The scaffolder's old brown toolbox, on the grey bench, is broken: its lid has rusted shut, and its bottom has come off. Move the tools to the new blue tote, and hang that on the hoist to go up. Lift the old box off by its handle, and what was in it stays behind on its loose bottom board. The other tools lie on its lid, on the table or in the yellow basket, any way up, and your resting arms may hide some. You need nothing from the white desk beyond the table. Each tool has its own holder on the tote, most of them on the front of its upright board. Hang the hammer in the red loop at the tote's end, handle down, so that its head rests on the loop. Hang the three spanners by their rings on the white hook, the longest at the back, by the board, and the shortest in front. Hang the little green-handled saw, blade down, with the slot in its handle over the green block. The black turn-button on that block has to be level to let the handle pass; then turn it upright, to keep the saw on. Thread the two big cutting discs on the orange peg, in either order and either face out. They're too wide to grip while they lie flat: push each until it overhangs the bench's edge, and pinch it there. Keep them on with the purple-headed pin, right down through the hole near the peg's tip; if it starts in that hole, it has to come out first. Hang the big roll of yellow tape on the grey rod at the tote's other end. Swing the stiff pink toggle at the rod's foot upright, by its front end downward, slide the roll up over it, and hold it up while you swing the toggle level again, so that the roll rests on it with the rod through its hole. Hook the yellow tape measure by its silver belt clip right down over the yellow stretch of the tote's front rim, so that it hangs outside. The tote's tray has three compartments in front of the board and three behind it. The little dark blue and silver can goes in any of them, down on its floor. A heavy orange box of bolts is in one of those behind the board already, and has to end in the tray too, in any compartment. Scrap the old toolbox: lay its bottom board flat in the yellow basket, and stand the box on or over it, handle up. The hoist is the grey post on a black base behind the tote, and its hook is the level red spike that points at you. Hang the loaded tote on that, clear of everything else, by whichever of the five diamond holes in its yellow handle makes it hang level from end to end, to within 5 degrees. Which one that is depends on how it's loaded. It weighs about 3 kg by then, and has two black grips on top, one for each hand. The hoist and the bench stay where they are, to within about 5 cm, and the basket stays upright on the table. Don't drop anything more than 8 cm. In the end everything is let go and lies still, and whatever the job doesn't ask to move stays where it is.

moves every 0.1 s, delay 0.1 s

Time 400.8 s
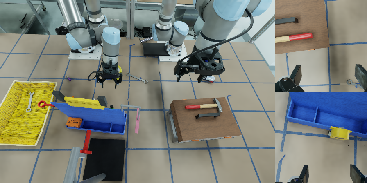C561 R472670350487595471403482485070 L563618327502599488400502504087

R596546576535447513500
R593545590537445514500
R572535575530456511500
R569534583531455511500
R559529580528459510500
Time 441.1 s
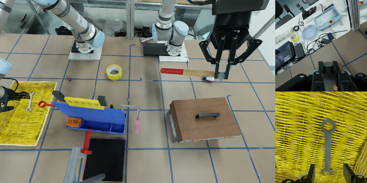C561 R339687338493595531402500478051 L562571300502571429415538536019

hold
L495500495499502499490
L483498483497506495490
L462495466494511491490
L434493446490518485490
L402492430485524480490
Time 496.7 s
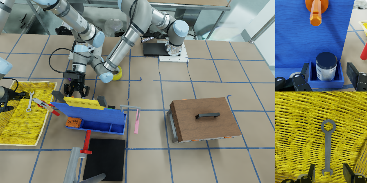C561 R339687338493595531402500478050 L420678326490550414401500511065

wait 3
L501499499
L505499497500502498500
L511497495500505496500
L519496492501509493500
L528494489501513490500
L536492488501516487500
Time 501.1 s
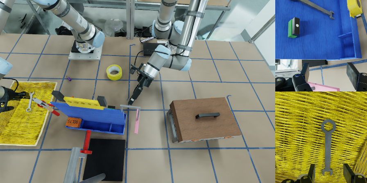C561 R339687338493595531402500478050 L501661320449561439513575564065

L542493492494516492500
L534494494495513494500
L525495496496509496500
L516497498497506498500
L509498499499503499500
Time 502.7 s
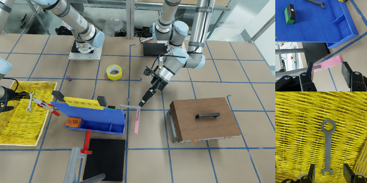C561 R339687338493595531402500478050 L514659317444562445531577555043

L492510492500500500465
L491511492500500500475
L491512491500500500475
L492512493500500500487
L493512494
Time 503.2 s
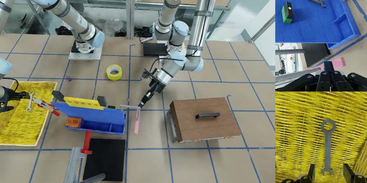C561 R339687338493595531402500478050 L512661315444562445531578555001

L495513496
L496514498
L497516500
L497518501
L497520501
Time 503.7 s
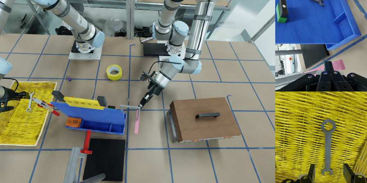C561 R339687338493595531402500478050 L511665313444561445531578555000

L497522502
L497522501
L497523500
L498523499
L498523498
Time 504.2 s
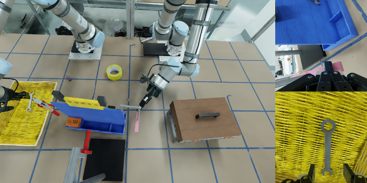C561 R339687338493595531402500478050 L510671313444561445531578555000

L499522496
L499522495
L500521494
L500521493
L500520491
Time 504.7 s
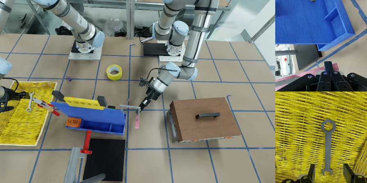C561 R339687338493595531402500478050 L510677312444561445531578555000

L500519490
L500517488
L500515487
L500513486
L500511486
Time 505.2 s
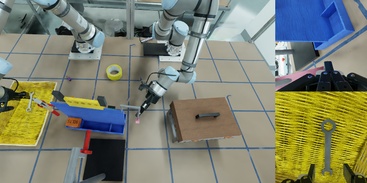C561 R339687338493595531402500478050 L509682309443561445531578555000

L500508488
L500506491
L500504494
L500503497
L502501503
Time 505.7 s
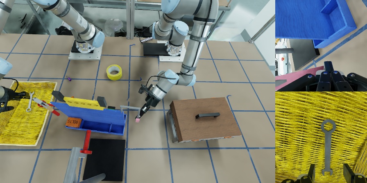C561 R339687338493595531402500478050 L509684305443561445531578555000

L503500508
L518485515
L533470521
L550456518
L563448512
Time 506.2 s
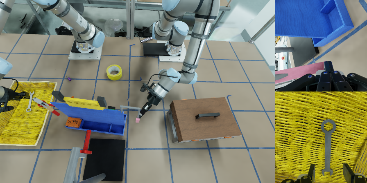C561 R339687338493595531402500478050 L513681308444562445531578555000

L571443507
L556456503
L558454501
L541468501
L528478501
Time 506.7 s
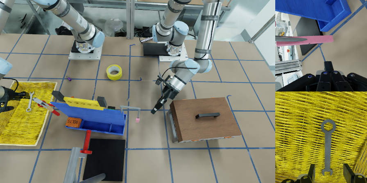C561 R339687338493595531402500478050 L531666309444562445531578555000

L516487501
L508494501
L504498501
L502499501
hold
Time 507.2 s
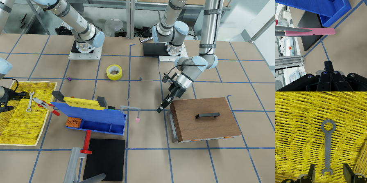C561 R339687338493595531402500478050 L537662309444561445531578555000

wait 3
R500503500
R499506500
R499510501
R499514501
R499516502
R499517502
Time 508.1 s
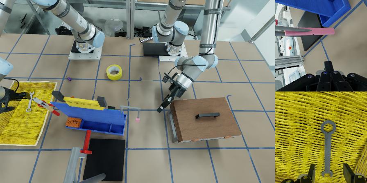C561 R339688337493595530402500478050 L537662310444562445531578555000

R499514502
R500513502
R500512501
R499512501
R499511501
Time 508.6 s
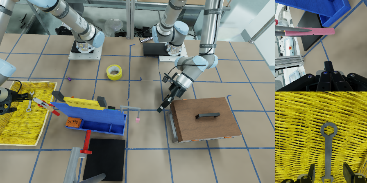C561 R339692338493595530402500478050 L537662309444562445531578555000

R499511501
R499510502
R499508502
R500507502
R500507502
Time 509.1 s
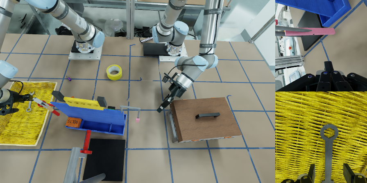C561 R339695338493595530402500478050 L537662310444562445531578555000

R500507501
R499507501
R499506501
R499506501
R499506501
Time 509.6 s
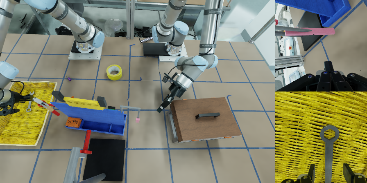C561 R339697338493595530402500478050 L537662310444562445531578555000

R500506502
R500506502
R500505502
R500505501
R499505501
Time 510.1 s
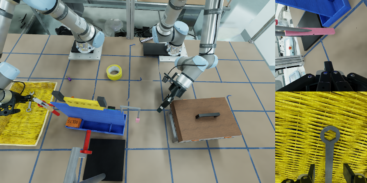C561 R339698338493595530402500478050 L537662309444562445531578555000

R499505501
R499505501
R500504501
R500504501
R500503501500501500460
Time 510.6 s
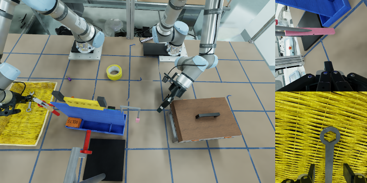C561 R339699338493595530402500478050 L537662309444562445531578555000

R500502501500501500460
R500502501500501500460
R500501501
R500501501500500500462
R500501501500500500476
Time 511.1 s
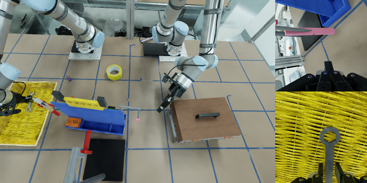C561 R339699338493595530402500479018 L537662309444562445531578555000

R500501501500500500488
R500501501500500500488
R500501501500500500488
hold
R500497501
R500492501
R500482501
R500471501
R499473499
R499479499
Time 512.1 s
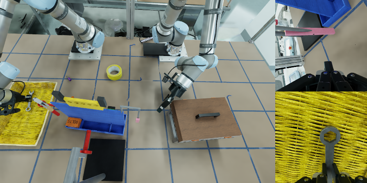C561 R339697339494595531402500479013 L537662309444562445531578555000

R499486499
R499492499
R499495499
R499496499
R499497499
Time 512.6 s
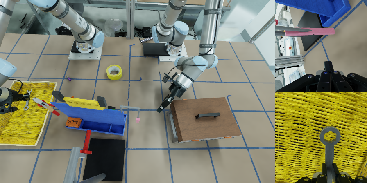C561 R339693339494595531402500479013 L537662309444562445531578555000

R499497499
R499498499
hold
hold
hold
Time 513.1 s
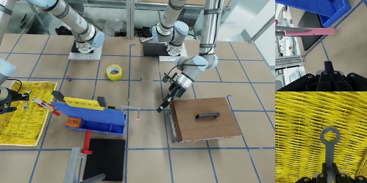C561 R338692338493595530402500479013 L537662309444562445531578555000

R503498500499500500490
R510490500495501501490
R521478500490502503490
R536464501484503504490
R551450503477503505490
R565439507471504506490
R577432512465504506490
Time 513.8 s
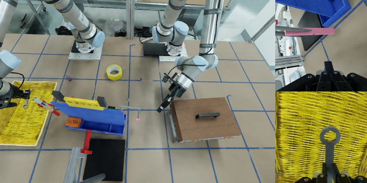C561 R345684338491598518402494482013 L537662309444562445531578555000

R587429519461503506490
R594430526459503505490
R598435533458501503490
R598442539458500502490
R595450543460499500490
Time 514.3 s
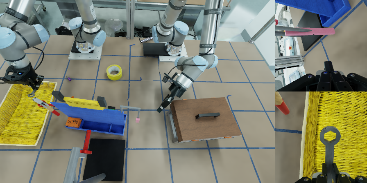C561 R371662343484597479402482490013 L537662309444562445531578555000

R588459544463498499490
R577469542467497499490
R564478536473497499490
R547486528480497499490
R531493519487498499490
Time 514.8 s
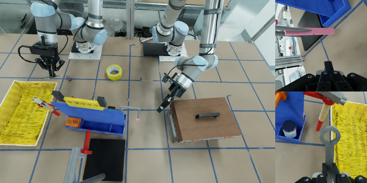C561 R395649355484582445402478496013 L537662309444562445531578555000

R518497511493498499490
R510500506496499499490
R505501503
R503502502
R502502501
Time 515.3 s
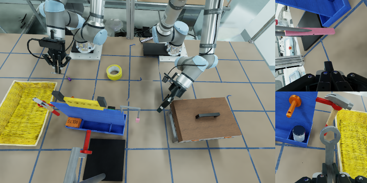C561 R401648358486577438402478496013 L537662309444562445531578555000

R501502501
R501502501
R501502501
R501502501
R501502501
R501502500
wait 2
R502501497
R508500488499501500490
R518498474497503499490
R532497458495504498490
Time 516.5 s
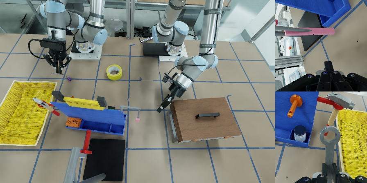C561 R402648358486577438402479496013 L537662309444562445531578555000

R550499443491506496490
R571503433488507494490
R591510430485507492490
R609517434483508490490
R590515452487506491490
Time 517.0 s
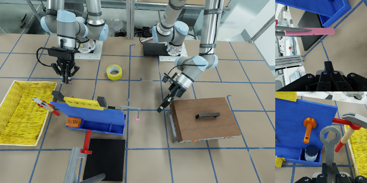C561 R418649341485572432402483504013 L537662309444562445531578555000

R596520462486505490490
R595522474487504489490
R592523482487504489490
R577520489490503490490
R553514494493502493490
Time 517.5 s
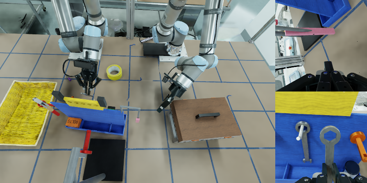C561 R446655329488562423401495511013 L537662309444562445531578555000

R532509497496501496490
R517505498497501498490
R508502499
R504501499
R502500499
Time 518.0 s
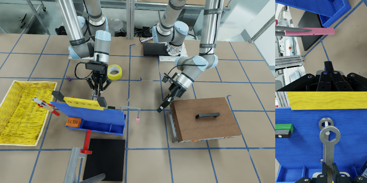C561 R457658328490559420401500513013 L537662309444562445531578555000

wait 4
R500500498
R500501497
R499504494
R499506491
R498506490
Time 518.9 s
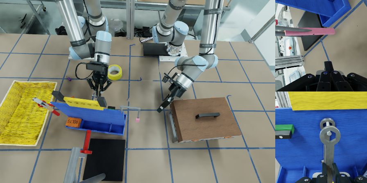C561 R457658327489558420401500513013 L537662309444562445531578555000

R498507489
R498506490
R498506490
R498506491499500500490
R498506491
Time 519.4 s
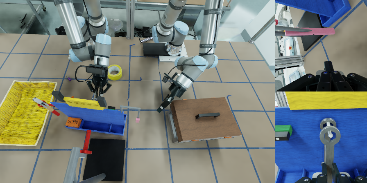C561 R457660324489558420401500513013 L537662309444562445531578555000

R498506491498499500490
R498506491497499500490
R498505490496500501490
R498505489494500501490
R498504488493500501490
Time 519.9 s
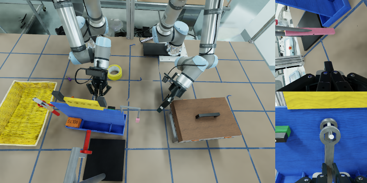C561 R457662321490556418401500513013 L537662309444562445531578555000

R498503487491500501490
R498502489492500501490
R497502489492500501490
R497501490493500501490
R497501490493500501490
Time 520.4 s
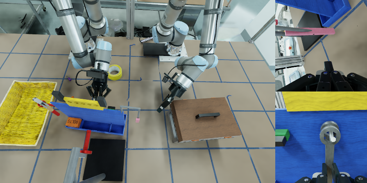C561 R456662318489549414401500512013 L537662309444562445531578555000

R498501492494500501490
R498501493495500501490
R498501493495500501490
R498501493495500501490
R498501493495500501490
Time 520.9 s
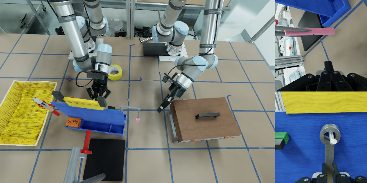C561 R456663315489544411401500512013 L537662309444562445531578555000

R498501494496500501490
R498501494496500500490
R498501495496500500490
R498501495496500500490
R498501495496500501490
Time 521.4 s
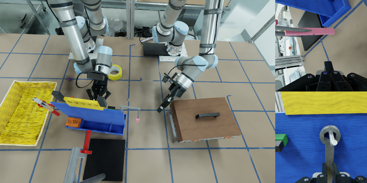C561 R456663314489539409401500512013 L537662309444562445531578555000

R498501495497500501490
R498501496497500501490
R498501496497500501490
R498500497
R498501497497501500490
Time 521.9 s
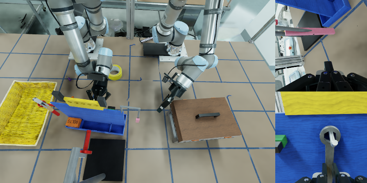C561 R456663312489536407401500512013 L537662309444562445531578555000

R498501497
R498502497497501500490
R499503497497500500490
R499503497496500501490
R499503498
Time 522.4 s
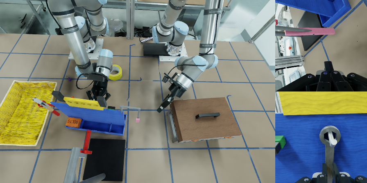C561 R455663311488533406401501513013 L537662309444562445531578555000

R499502499
hold
hold
hold
hold
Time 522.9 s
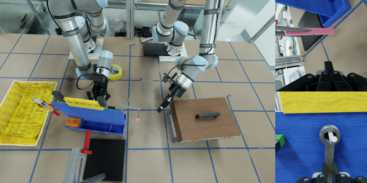C561 R455664311488531406401500513013 L537662309444562445531578555000

hold
hold
R500500500501500500533
R500500500501500500533
R500500500501500500533
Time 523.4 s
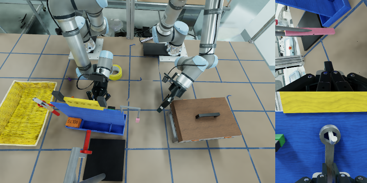C561 R455664311488531406401500513013 L537662309444562445531578555000

R500498501500500499533
R502481518500500499524
R504464535500500499510
R504465534
R503472527
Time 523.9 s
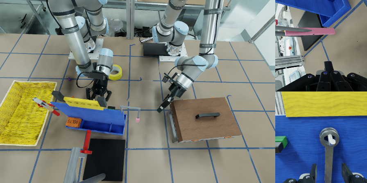C561 R455661314488531406401500513045 L537662309444562445531578555000

R502483517
R501491509
R501496504
R500498502
hold
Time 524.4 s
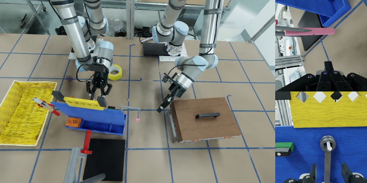C561 R456655320488531406401500513045 L537662309444562445531578555000

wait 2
R503501503
R512506511503500497500
R526514524507499495500
R540524540513499492500
R552533559518500490500
R560540578521501489500
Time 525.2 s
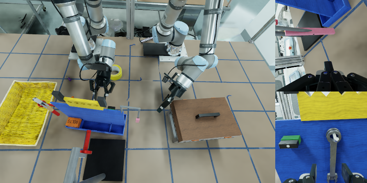C561 R462658324490537408401503512045 L537662309444562445531578555000

R561545597524502490500
R557548613524503492500
R541537591519503495500
R533536598518504498500
R523533603516505500500
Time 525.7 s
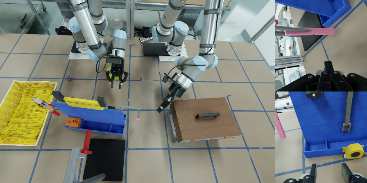C561 R479671351493558419402510516045 L537662309444562445531578555000

R515533612515505502500
R506530615513506504500
R497526610510505506500
R490520597507505507500
R487515579505504506500
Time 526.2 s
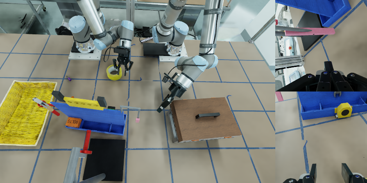C561 R484681383488569429403506522045 L537662309444562445531578555000

R487510557503502505500
R491506536501501503500
R494503520
R497501510
R498500505
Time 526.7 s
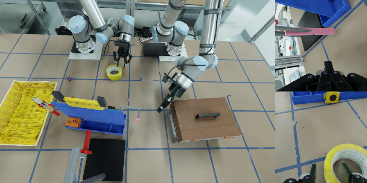C561 R481684400483571432403500525045 L537662309444562445531578555000

R499500502
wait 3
R500503499
R499505498
R499510495
R498513493
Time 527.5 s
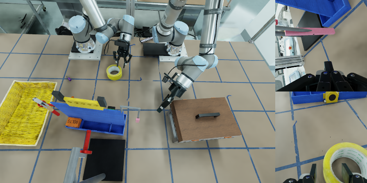C561 R481684401483571431403501525045 L537662309444562445531578555000

R497515492
R497515492
R498513494
R498512494
R498511495
